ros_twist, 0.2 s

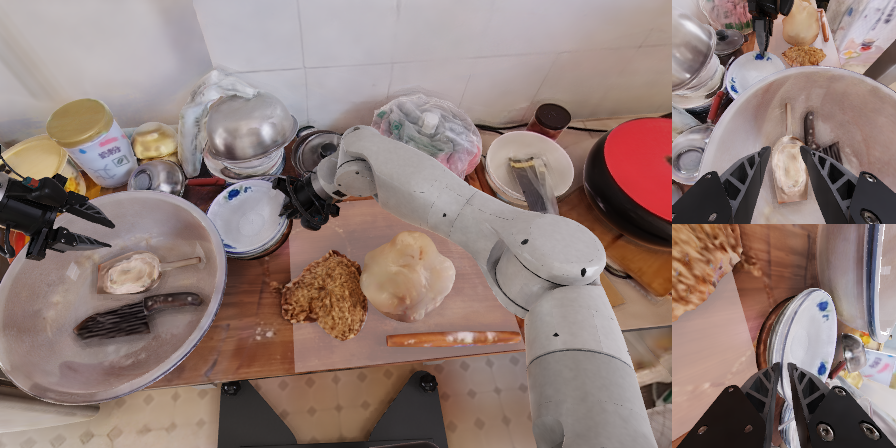R 532 56 89, 12 58 -80, 16 79 60, 11. L 454 370 191, 0 -53 -85, -100 0 0, 36. Camera 95 -7 781, 50 -5 -87, -10 -100 0

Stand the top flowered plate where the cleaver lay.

right_twist: {linear: {x: -0.002, y: -0.001, z: 0.001}, angular: {x: 0.00, y: -0.01, z: 0.02}}
right_gripper: {position: 0.000}
left_twist: {linear: {x: -0.001, y: 0.010, z: 0.029}, angular: {x: 0.00, y: 0.01, z: 0.00}}
left_gripper: {position: 0.037}
